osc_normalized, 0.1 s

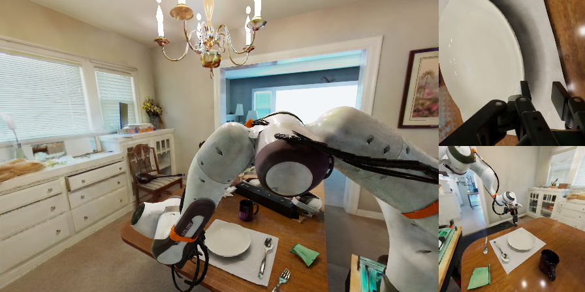R 594 70 58, -15 -65 -75, 17 73 -66, 28. Camera 147 516 627, 60 -77 -21, -79 -61 -1

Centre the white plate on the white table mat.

[0.000, -0.003, 0.004, 0.001, -0.004, 0.001, 0.36]
